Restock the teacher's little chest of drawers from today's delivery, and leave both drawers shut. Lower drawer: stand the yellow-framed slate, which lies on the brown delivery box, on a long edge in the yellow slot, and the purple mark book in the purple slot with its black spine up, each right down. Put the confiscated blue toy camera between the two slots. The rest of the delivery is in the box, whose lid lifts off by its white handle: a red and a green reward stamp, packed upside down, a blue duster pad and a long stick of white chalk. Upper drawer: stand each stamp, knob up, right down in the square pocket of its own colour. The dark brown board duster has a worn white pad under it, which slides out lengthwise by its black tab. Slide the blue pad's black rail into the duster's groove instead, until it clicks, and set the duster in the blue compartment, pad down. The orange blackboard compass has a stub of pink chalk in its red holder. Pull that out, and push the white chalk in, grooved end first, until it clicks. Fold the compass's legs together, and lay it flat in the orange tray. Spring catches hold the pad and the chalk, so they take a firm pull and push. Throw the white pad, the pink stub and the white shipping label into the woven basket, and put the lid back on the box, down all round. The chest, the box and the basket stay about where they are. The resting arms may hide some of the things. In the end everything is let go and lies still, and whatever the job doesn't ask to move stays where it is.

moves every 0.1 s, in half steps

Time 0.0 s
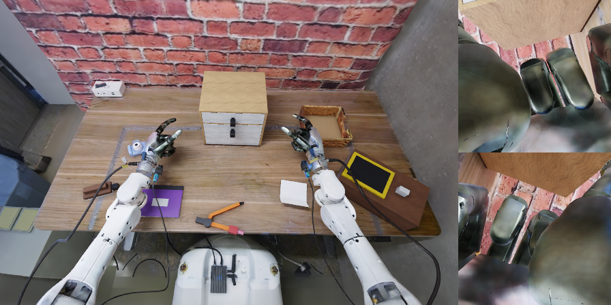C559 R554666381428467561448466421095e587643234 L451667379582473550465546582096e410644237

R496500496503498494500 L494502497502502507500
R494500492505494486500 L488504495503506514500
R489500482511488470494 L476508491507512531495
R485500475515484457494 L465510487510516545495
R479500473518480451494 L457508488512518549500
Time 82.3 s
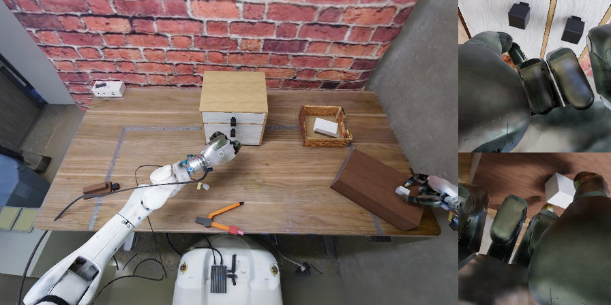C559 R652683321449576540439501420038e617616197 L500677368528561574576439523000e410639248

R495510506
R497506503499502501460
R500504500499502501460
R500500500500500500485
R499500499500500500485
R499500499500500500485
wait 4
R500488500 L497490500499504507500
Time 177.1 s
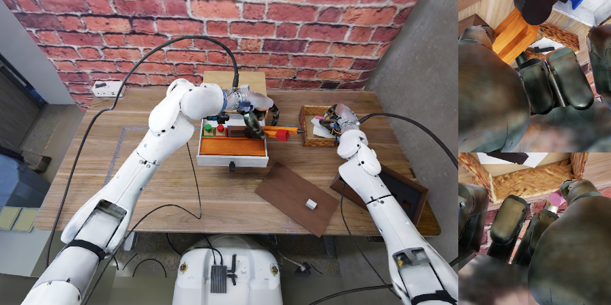C559 R593675397459564564424515437011e595628252 L529635352544586474548502588031e428622277

R514580567489528482492
R515566552491522483492
R514558538494520486493
R512538525495514490493
R505526515495508493493
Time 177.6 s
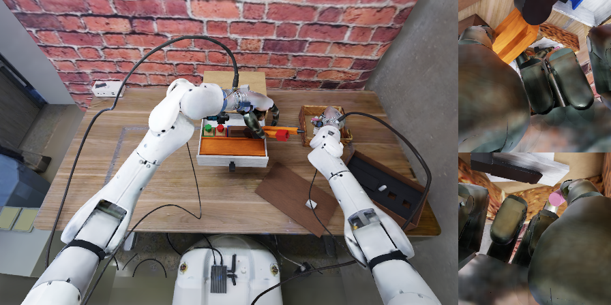C559 R596690407477572566416520449011e576625270 L529635352544586474548502588031e428622277

R506508508
hold
hold
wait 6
R500500500500500500529
R500500500500500500529
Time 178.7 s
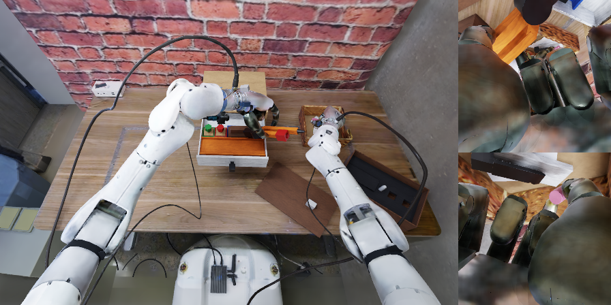C559 R596691408479572566416521450022e574623272 L529635352544586474548502588031e428622277

R500500500500500500519
hold
hold
hold
hold
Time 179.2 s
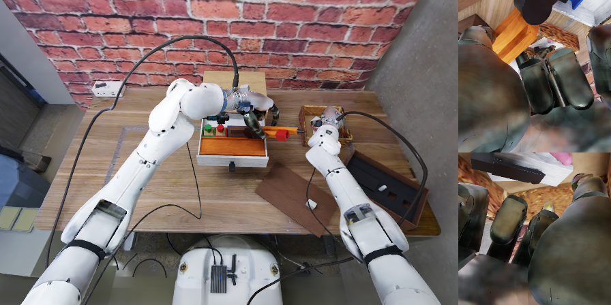C559 R596691408479572566416521450033e574623272 L529635352544586474548502588031e428622277

hold
hold
R511490497497498503500
R520480493496498507500
R546460474493494510500
R562450456489490512500
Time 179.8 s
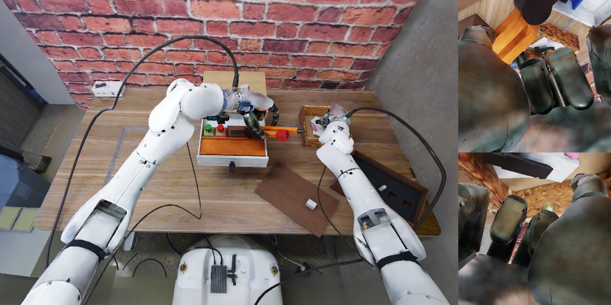C559 R602686405472574561417514446033e583623267 L529635352544586474548502588031e428622277

R575454427488486508500
R568466408487482502500
R557484390484480496500
R552492384481480494500
R551494382477482490500
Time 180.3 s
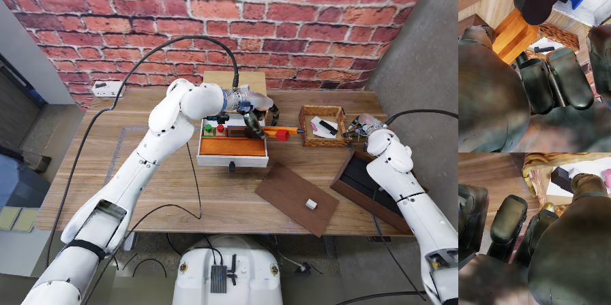C559 R618679380465582545426505433033e608618247 L529635352544586474548502588031e428622277

R550496380472482486500
R544498381467484480500
R541500381461486475500
R537500382458496472496
R533504384456506471500
